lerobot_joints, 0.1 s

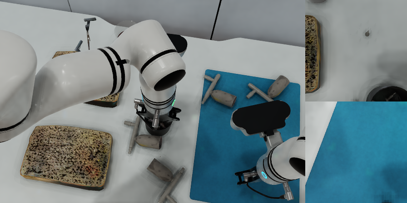R joints 54 89 -153 -81 62 61 41, 327 -160 20, 10 4 -99, 35 -94 0, 2. L joints -80 -110 149 36 -81 -60 -53, 416 55 49, 16 1 -99, 1 -100 0, 6. Camera 114 10 775, 42 8 -90, 19 -98 0
{"right_j1.pos": 53.6, "right_j2.pos": 88.6, "right_j3.pos": -152.8, "right_j4.pos": -81.3, "right_j5.pos": 61.9, "right_j6.pos": 61.0, "right_j7.pos": 41.1, "right_grip.pos": 4, "left_j1.pos": -80.1, "left_j2.pos": -110.2, "left_j3.pos": 149.3, "left_j4.pos": 36.1, "left_j5.pos": -80.6, "left_j6.pos": -59.6, "left_j7.pos": -52.8, "left_grip.pos": 10}

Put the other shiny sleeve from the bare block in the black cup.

{"right_j1.pos": 53.6, "right_j2.pos": 88.6, "right_j3.pos": -152.8, "right_j4.pos": -81.3, "right_j5.pos": 61.9, "right_j6.pos": 61.0, "right_j7.pos": 41.1, "right_grip.pos": 0, "left_j1.pos": -80.1, "left_j2.pos": -110.2, "left_j3.pos": 149.3, "left_j4.pos": 36.1, "left_j5.pos": -80.6, "left_j6.pos": -59.6, "left_j7.pos": -52.8, "left_grip.pos": 32}
